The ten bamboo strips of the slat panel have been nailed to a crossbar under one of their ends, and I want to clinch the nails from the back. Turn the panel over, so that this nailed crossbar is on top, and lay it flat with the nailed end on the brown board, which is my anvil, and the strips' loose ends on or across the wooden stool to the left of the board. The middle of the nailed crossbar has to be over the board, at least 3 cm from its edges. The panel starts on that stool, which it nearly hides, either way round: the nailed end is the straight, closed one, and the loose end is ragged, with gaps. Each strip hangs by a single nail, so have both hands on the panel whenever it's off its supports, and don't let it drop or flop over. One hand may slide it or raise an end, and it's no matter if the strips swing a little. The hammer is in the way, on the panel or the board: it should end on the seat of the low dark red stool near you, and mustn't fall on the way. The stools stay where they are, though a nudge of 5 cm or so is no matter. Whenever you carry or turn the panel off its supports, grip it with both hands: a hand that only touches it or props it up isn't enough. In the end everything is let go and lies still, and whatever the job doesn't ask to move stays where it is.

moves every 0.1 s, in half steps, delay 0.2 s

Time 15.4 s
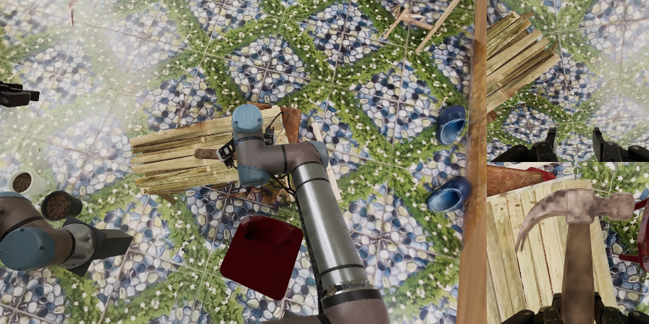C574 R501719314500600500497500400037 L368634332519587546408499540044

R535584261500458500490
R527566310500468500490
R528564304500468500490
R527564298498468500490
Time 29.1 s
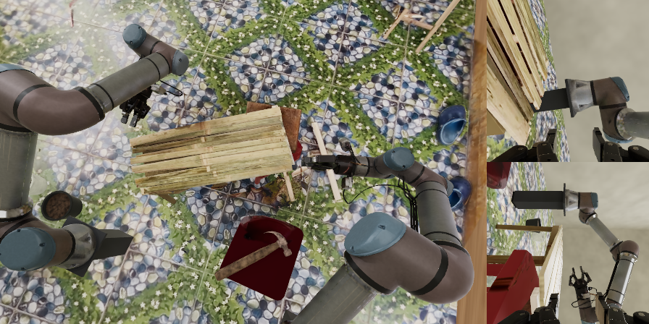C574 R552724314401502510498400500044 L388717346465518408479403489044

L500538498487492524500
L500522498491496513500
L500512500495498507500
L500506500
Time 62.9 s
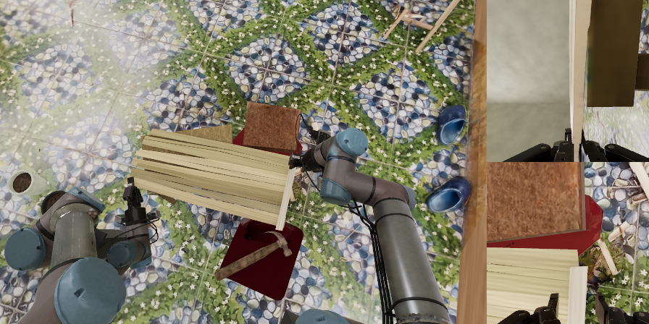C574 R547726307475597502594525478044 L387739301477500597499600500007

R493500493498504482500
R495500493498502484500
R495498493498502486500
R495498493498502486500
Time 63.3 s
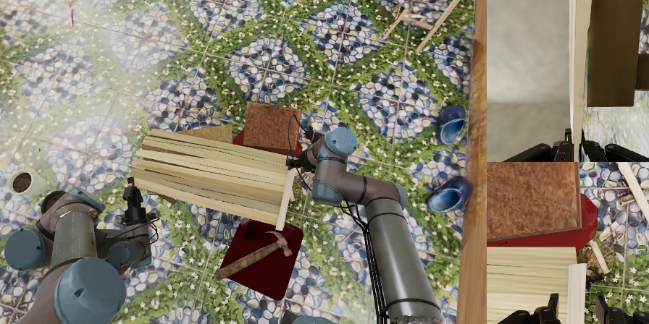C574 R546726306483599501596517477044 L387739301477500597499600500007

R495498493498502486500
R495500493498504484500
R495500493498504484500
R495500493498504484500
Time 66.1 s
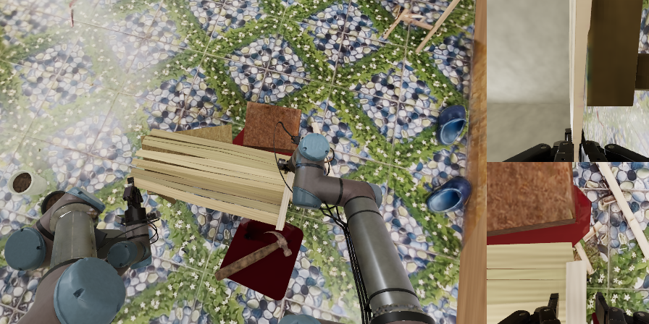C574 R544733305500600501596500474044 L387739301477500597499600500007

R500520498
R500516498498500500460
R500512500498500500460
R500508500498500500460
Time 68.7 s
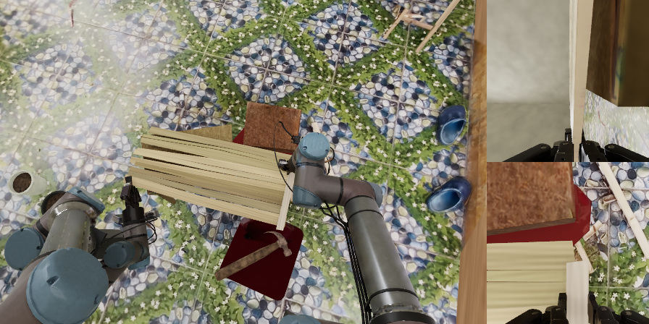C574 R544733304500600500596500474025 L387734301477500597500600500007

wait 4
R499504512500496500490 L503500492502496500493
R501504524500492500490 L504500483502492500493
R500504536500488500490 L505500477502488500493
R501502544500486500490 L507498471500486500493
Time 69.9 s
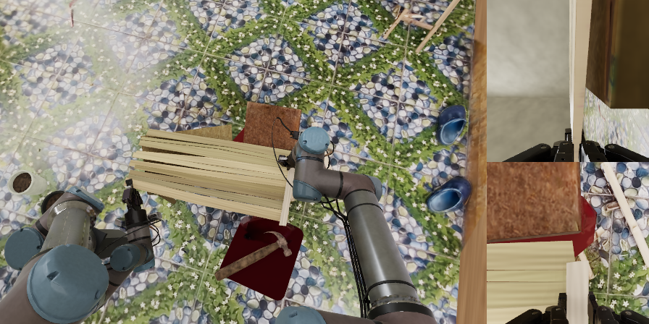C574 R544733310500600500598500479025 L388734298471500596500600500007

R499502542500488500490 L507500473500488500493
R497502543500488500490 L507498475500488500493
R495502545500488500490 L505498477500488500493
R493502547500488500490 L505498477500486500493
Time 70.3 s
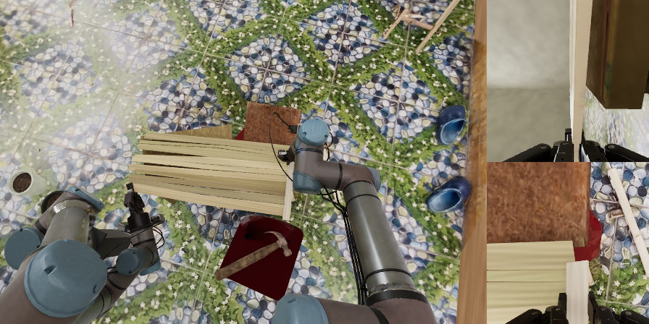C574 R544733315500600500599500485025 L389734294466500594500600500007

R491502549500486500490 L507498477500486500493
R491502549500486500490 L507500477500486500493
R491502549500486500490 L507500477500486498493
R493502541498488500490 L506500481500488498493
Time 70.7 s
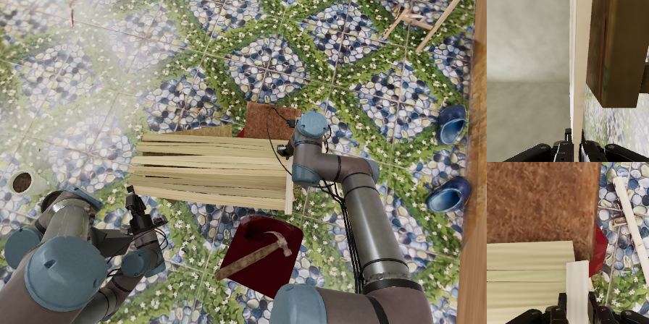C574 R544733321500600500599500490025 L390734291461499592500600500007

R491502541498488500490 L506500483500488498493
R491502541498488500490 L504498485500488500493
R489502544500488500490 L504498485500488500493
R487502546500488500490 L504498485500488500493
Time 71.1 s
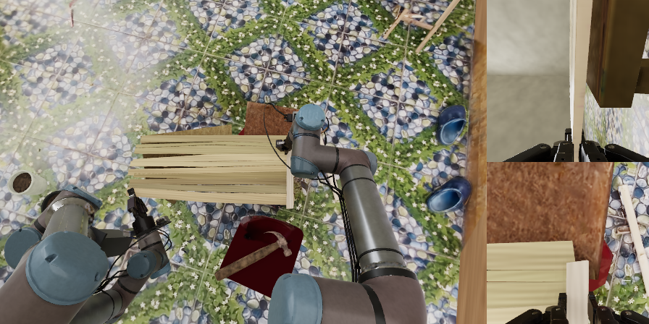C574 R543733326500600500600500495025 L390734289456500590500600500007

R487502548500488500490 L504498485500488500493
R485502548500488500490 L506498485500488500493
R485502548500488500490 L506500485500488500493
R489502542500490500490 L505500487500490500493
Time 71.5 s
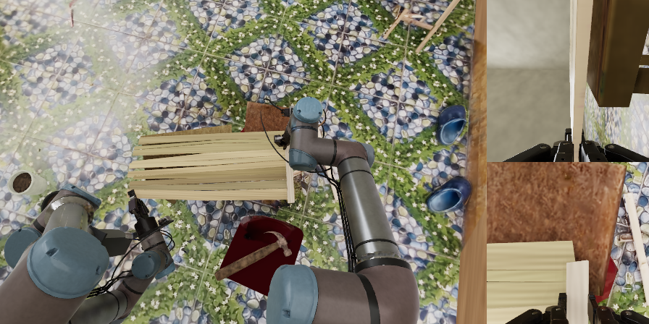C574 R542733331500600500600500500025 L391734287452500588500600500007

R486502540500490500490 L505500489500490500493
R487502542500490500490 L505500489500490500493
R485502544500490500490 L505498489500490500493
R483502544498490500490 L505498491500490500493
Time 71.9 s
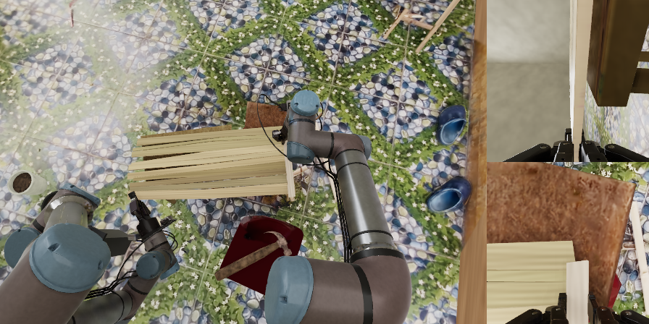C574 R540733337500600500600500505025 L392734286448500585500600500007

R483502546498490500490 L505498491500490500493
R481502546498490500490 L505498491500488500493
R481502546500488500490 L505500491500488500493
R484502540500490500490 L503500492500490500493
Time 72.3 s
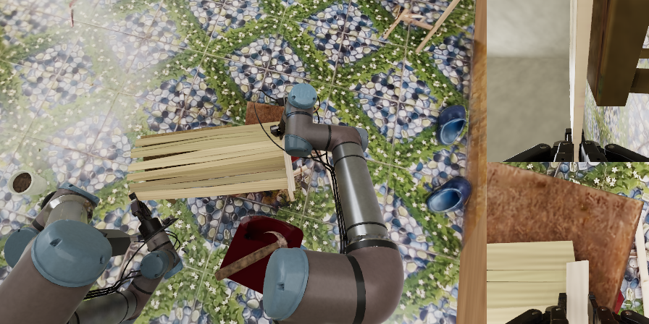C574 R538733342500600500600500509025 L392734284444500583500600500007

R482502538500490500490 L503500494500490500493
R482502538500490500490 L503500494500490500493
R480502540500490500490 L504498496500490500493
R481502542500490500490 L504498496500490500493
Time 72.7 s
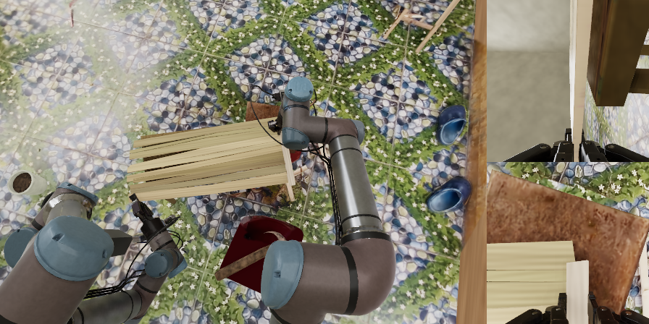C574 R536733347500600500599500513025 L393734283441500581500600500007

R479502545500490500490 L504498496500490500493
R479504545498490500490 L504498496500490500493
R479504547498490500490 L506500495500490500493
R482504538498492500490 L504500496500492500493
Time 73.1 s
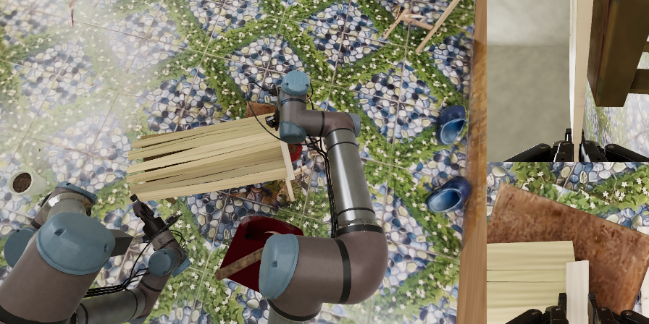C574 R534733351500600500599500517025 L393734283438500578500600500007

R482502538500492500490 L504500498500492500493
R480502536500492500490 L504500498500492500493
R480502538500492500490 L504498500500490500493
R480502536500492500490 L504498500500490500493
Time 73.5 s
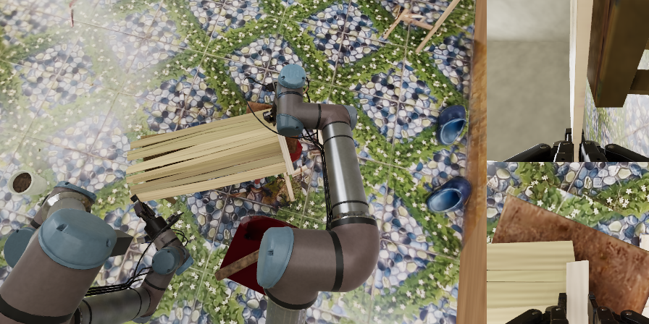C574 R532733357500600500598500521025 L394734282435500576500600500007

R480502534500492500490 L504498500500492500493
R482504532500492500490 L502498500500492500493
R483504530500492500490 L502500500500494500493
R485504526498492500490
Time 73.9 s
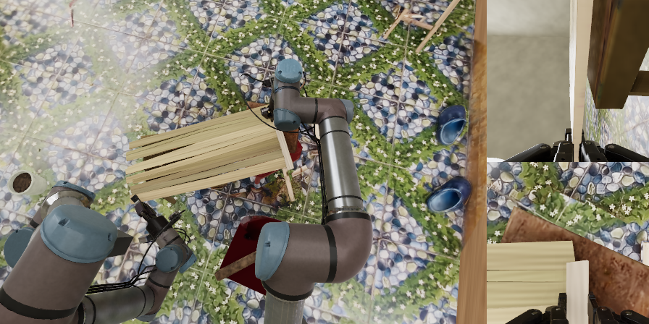C574 R530733362500600500597500524025 L394734282432500573500600500007

R487504524498494500490 L502500500500494500493
R488502521
R488502519500496500490
R490502517 L502498500
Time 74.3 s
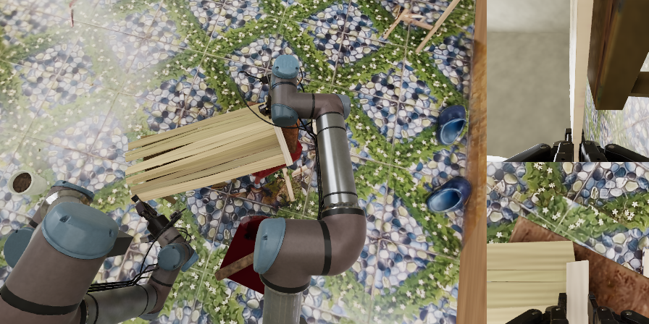C574 R528733365500600500596500527025 L394734282430500572500600500007

R491506511 L502502500
R495510507 L502506500
R496512504 L502510500
R498514502 L500512500
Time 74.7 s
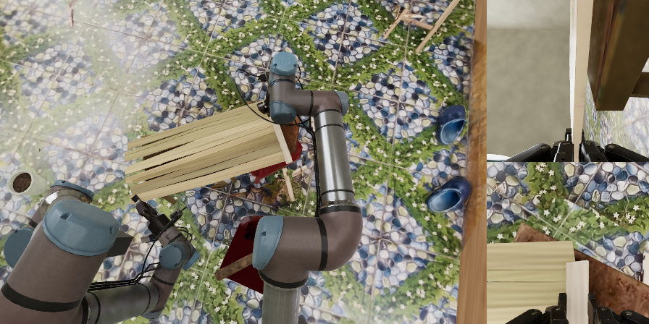C574 R527733367500600500596500528025 L395734282429500571500600500007

R498514502 L500512500
R498514500 L500510500
R498512500 L500510500
R500512500 L500510500
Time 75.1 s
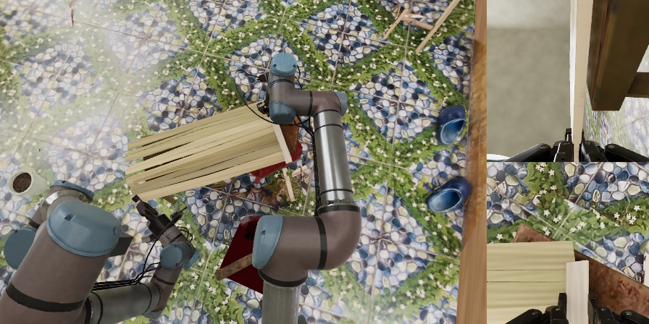C574 R527734367500600500596500528025 L395735282429500570500600500007

R500514498 L500510500
R500514498 L500510500
R500514498 L502508500
R500512498 L502508500
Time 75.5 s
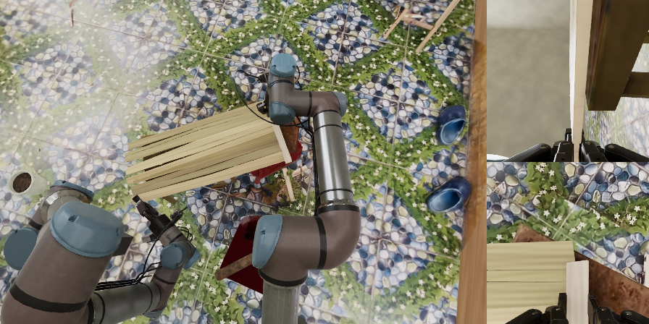C574 R526735368500600500596500528025 L394736282429500570500600500007

R500514498 L502508500
R500514498 L500508500
R500514498 L500508500
R500514498 L500510500
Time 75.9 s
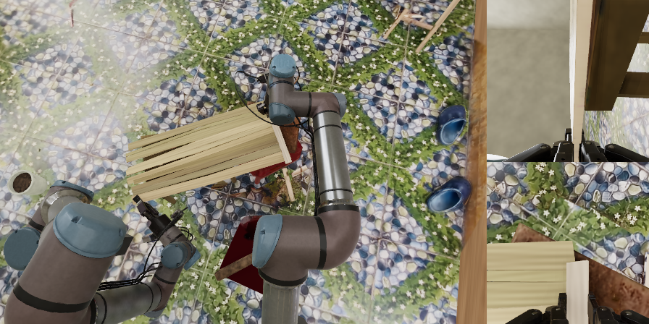C574 R526736368500600501596500528025 L395737282429500570500600500007

R500512498 L500508500
R500510498 L500506500
R500506498
R500504498
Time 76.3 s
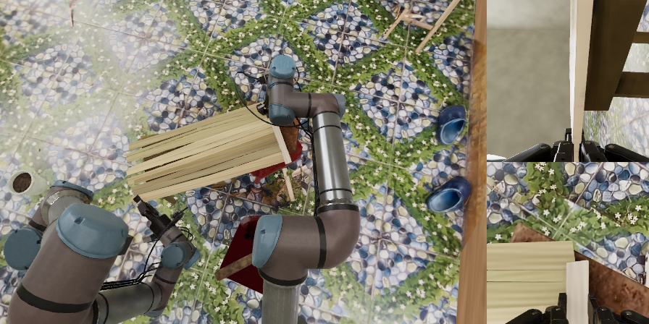C574 R526737368500600500596500528025 L394738282429500570500600500007

R500504498
R500504498
R500504498
R500504498
R500504498
R500504498
R500502498498500500519 L500498500500498500537
R500500498498500500519 L500498500500498500537
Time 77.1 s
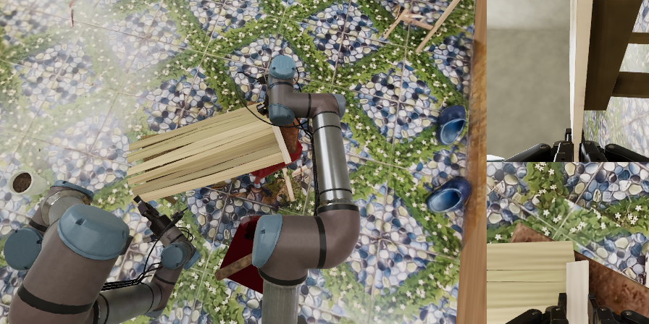C574 R526737368500600501596500528025 L395739282429500571500600500007

R500488498498500500519 L506498495500498500537
R502476498498500500519 L511498491500498500537
R502464498500500500518 L515498486500498500527
R502452500 L518498482500500500512
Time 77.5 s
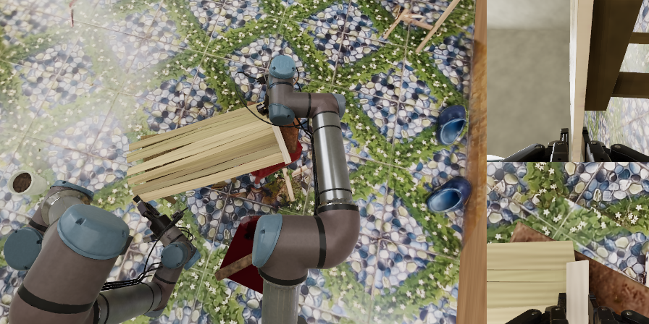C574 R526737367500600500596500528033 L395739282429500571500600500024

R502444500 L520500480
R502440500 L522500479
R502440500 L522500479
R502450500 L516500484
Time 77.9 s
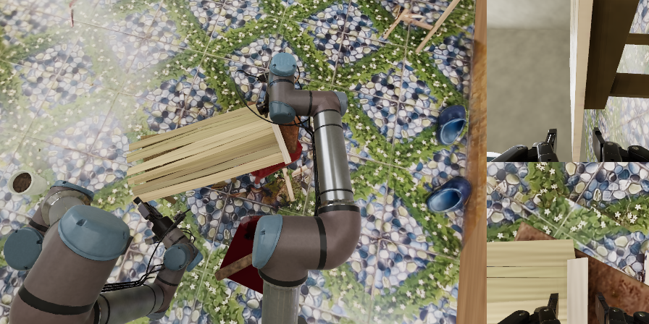C574 R526733367500600500596500528044 L397739280429500570500600500043

R504452498 L516500482
R505452493 L516500482
R507450489 L518500480
R509446487 L520500480
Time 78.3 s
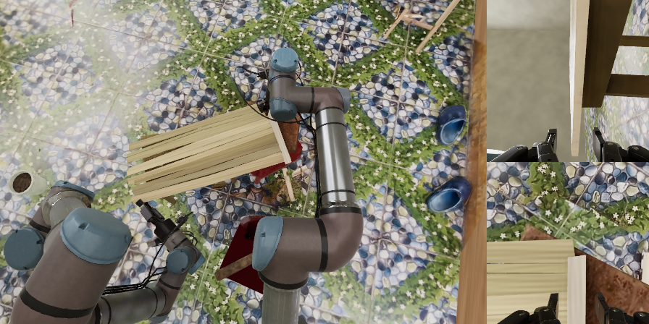C574 R526728367500600500596500528044 L399739278429500571500600500043

R510448485 L520500480
R510446483 L520500480
R510446483 L522500479
R509458487 L516498484
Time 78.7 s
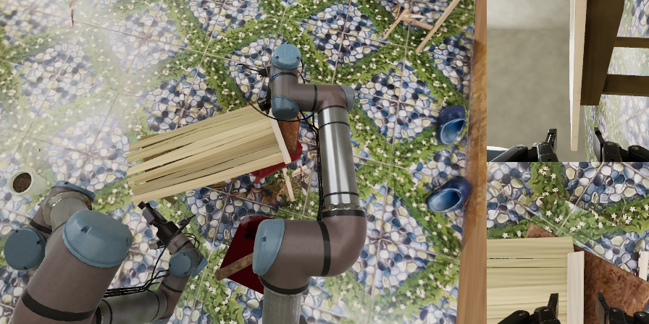C574 R527723366500600500596500528044 L401739276429500571500600500043

R513430474 L511462489
R518402462 L507426493
R516412464 L504416496
R513430472 L502416496
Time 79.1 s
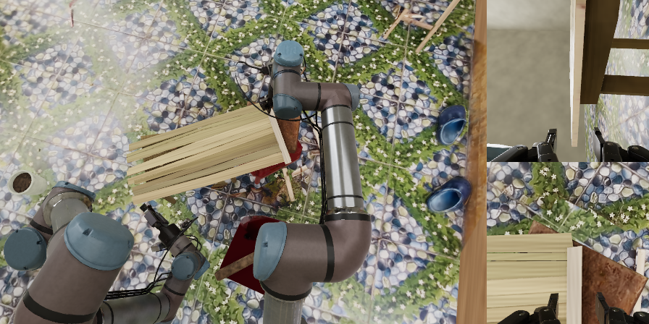C574 R528717363500600500596500528044 L403738274429500571500600500043

R510456483 L500428498
R507474491 L500438498
R506484495 L500446500
R504490498 L500452500
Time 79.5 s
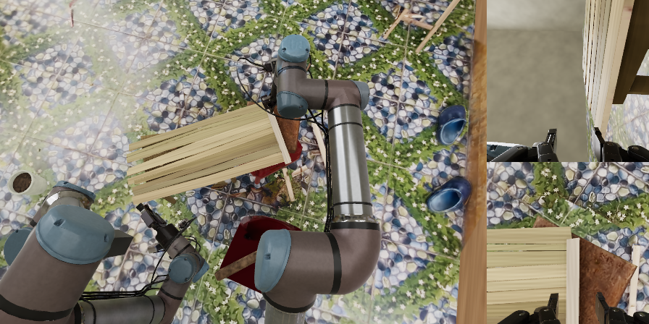C574 R529709360500600500596500528044 L404728273429500571500600500043

R504492498 L498456500
R502496500 L498460500
L498464500
L500468500
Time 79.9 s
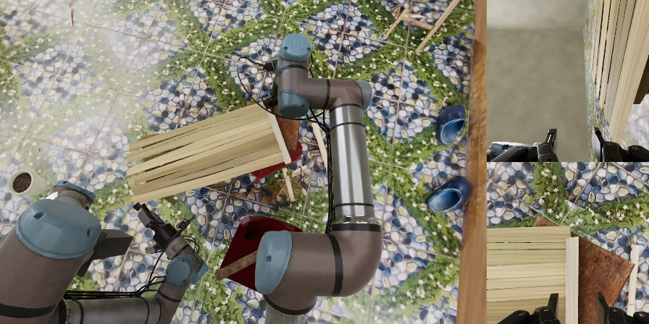C574 R530707359500600500596500528044 L404722273429500571500600500043

L500472500
L500474500
L500476500
L500478500
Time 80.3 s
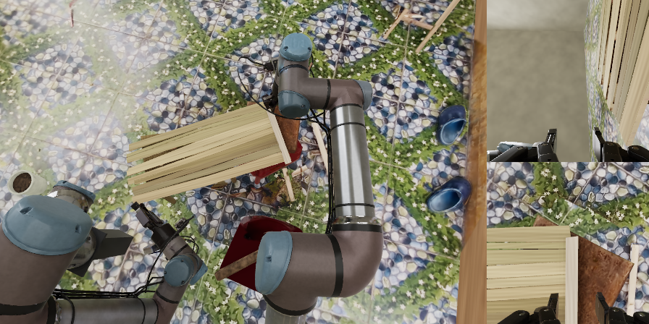C574 R530707359500600500596500528044 L404719273429500571500600500043

L500480500
L500482500
L500484498
L500484498
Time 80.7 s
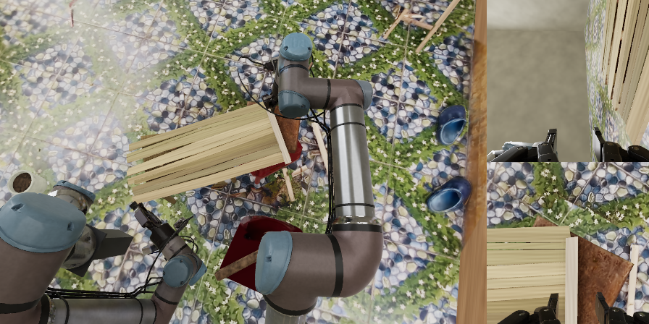C574 R530707359500600500596500528044 L403716273429500571500600500043

L500486498
L500488498
L500488500
L502490500
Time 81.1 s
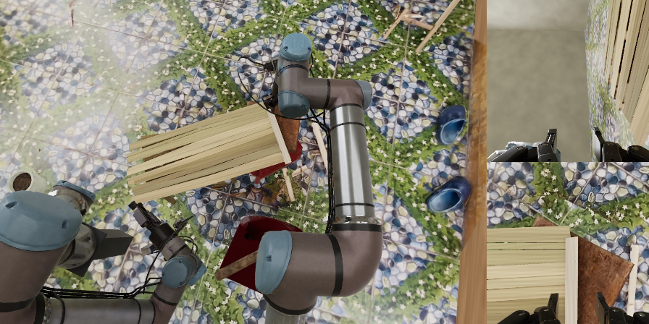C574 R530707359500600500596500528044 L403714273429500571500600500043

L502490500
L502490500
L500490500
L500490500
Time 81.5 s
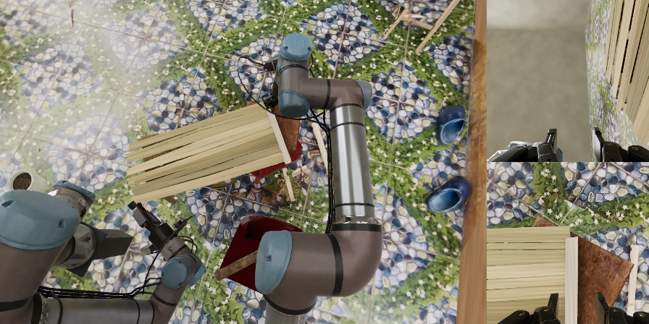C574 R530707359500600500596500528044 L403713273429500571500600500043

L500490500
L500490500
L500490500
L500490500
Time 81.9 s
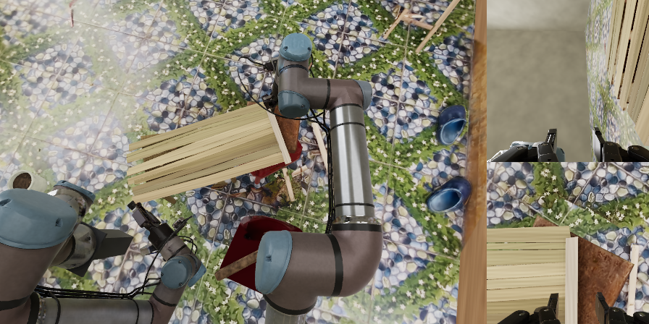C574 R530707359500600500596500528044 L403713273429500571500600500043

L500492500
L500494500
hold
hold
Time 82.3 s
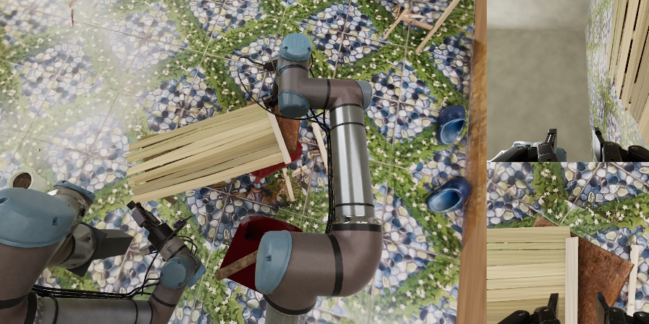C574 R530707359500600500596500528044 L403711273429500571500600500043

hold
hold
hold
hold
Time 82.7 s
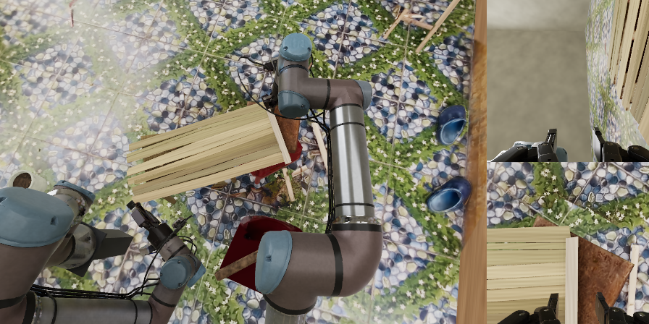C574 R530707359500600500596500528044 L403711273429500571500600500043

hold
hold
hold
hold
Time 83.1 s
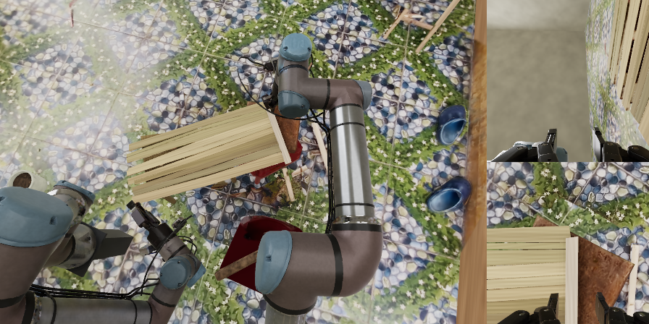C574 R530707359500600500596500528044 L403711273429500571500600500043

hold
hold
hold
hold
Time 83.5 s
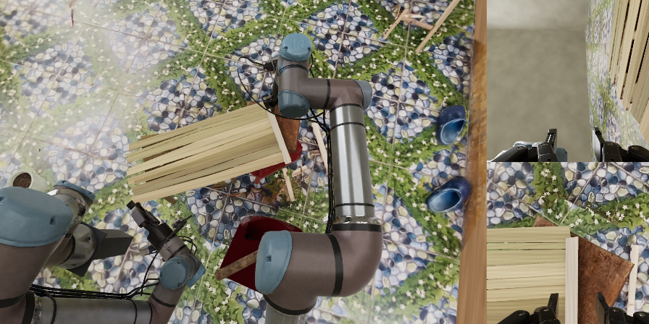C574 R530707359500600500596500528044 L403711273429500571500600500043

done
